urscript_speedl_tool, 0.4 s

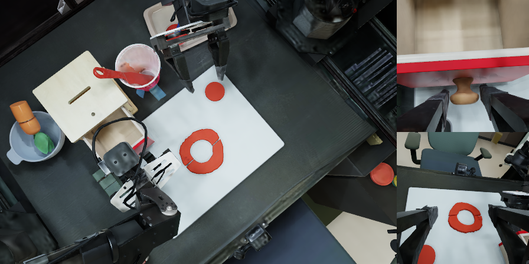R 16 514 169, 31 41 -86, -85 -29 -44, 62. L -139 633 18, -41 76 50, 77 0 64, 24. Camera 693, 0 99 13, 100 0 0

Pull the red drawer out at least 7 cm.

speedl(in_tool([0.000, 0.000, 0.000, 0.00, 0.00, 0.00]), a=5) # right
rq_move(0) # right
speedl(in_tool([0.000, 0.000, 0.000, 0.00, 0.00, 0.00]), a=5) # left
rq_move(255) # left
